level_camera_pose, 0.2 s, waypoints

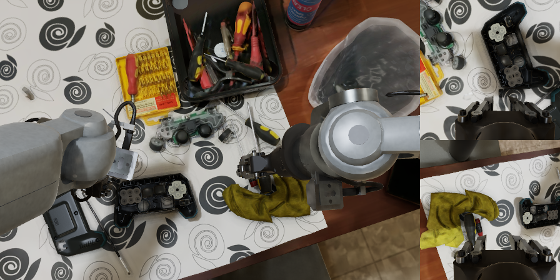R 70 892 123, -34 94 1, -94 -34 -11, 42. L -181 960 123, 0 100 0, -20 0 -98, 26. Camera 999, 0 98 20, 100 0 0
R517723281466594501406466489042 L455740281500600500480500402026

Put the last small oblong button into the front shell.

R517723281466594501406466489043 L455742280500600500479500402025
